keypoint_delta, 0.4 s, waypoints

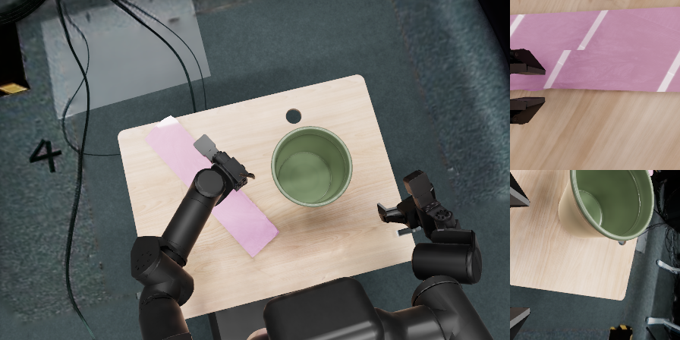R 360 1232 169, -28 82 50, 86 -2 51, 107. L -68 1423 230, -1 100 0, 74 1 68, 29. Camera 1457, 0 98 18, 100 0 0

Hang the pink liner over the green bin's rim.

L501499501504500503497500496
